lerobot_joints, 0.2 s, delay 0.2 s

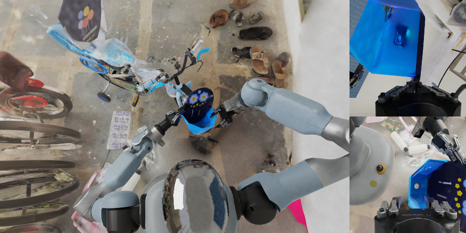R joints -98 -32 62 117 47 -11 -55, 347 -166 647, -6 39 -92, 95 29 6, 51. L joints 53 -53 10 -104 119 7 -20, 453 -50 620, 58 -80 14, 75 45 -49, 4. Camera 51 30 1659, 32 -1 -95, -9 -100 -2
{"right_j1.pos": -97.8, "right_j2.pos": -31.7, "right_j3.pos": 62.0, "right_j4.pos": 116.7, "right_j5.pos": 47.2, "right_j6.pos": -11.3, "right_j7.pos": -55.1, "right_grip.pos": 49, "left_j1.pos": 53.4, "left_j2.pos": -53.4, "left_j3.pos": 10.1, "left_j4.pos": -104.3, "left_j5.pos": 119.2, "left_j6.pos": 6.9, "left_j7.pos": -20.1, "left_grip.pos": 3}

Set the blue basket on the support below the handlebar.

{"right_j1.pos": -106.6, "right_j2.pos": -36.3, "right_j3.pos": 62.8, "right_j4.pos": 119.5, "right_j5.pos": 47.0, "right_j6.pos": -15.2, "right_j7.pos": -43.9, "right_grip.pos": 47, "left_j1.pos": 53.4, "left_j2.pos": -53.4, "left_j3.pos": 10.1, "left_j4.pos": -104.3, "left_j5.pos": 119.2, "left_j6.pos": 6.9, "left_j7.pos": -20.1, "left_grip.pos": 0}
